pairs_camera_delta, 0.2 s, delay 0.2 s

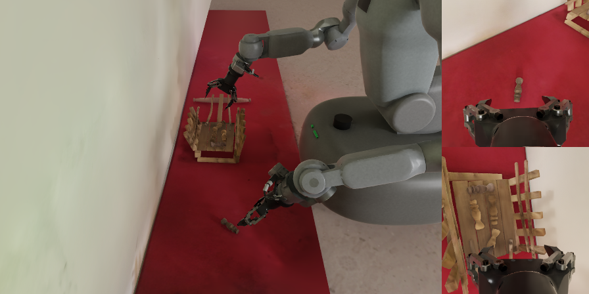R -26 -186 1540, -48 68 55, -86 -49 -15, 97. L 81 212 1102, -50 46 73, 57 -46 68, 97. Camera 920, 0 -81 -58

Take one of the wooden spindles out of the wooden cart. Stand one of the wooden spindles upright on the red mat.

R: position x=-14 y=+12 z=-2 rotation rx=+7.8 ry=-4.9 rz=-10.7 | L: position x=-2 y=+6 z=+7 rotation rx=-1.5 ry=+4.5 rz=+0.0
